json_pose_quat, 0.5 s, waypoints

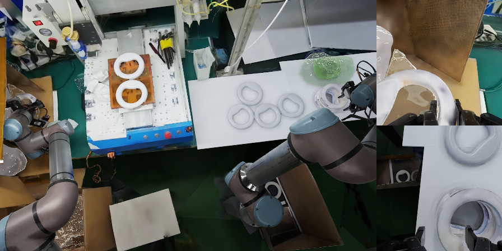R 213 -919 112, 0 1 -100, 96 -29 0, 60. L 966 388 60, 68 -12 -72, -16 -99 2, 27. Camera 197 -60 1220, 24 -14 -96, -49 -87 0
{"right": {"position": [0.213, -0.919, 0.112], "rotation": [0.003, -0.804, -0.595, -0.001], "gripper": 0.060}, "left": {"position": [0.966, 0.388, 0.060], "rotation": [0.040, 0.925, -0.069, 0.372], "gripper": 0.027}}

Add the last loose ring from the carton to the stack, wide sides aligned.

{"right": {"position": [0.268, -0.792, 0.232], "rotation": [0.003, -0.689, -0.725, -0.001]}, "left": {"position": [0.966, 0.388, 0.064], "rotation": [0.039, 0.924, -0.069, 0.374], "gripper": 0.000}}
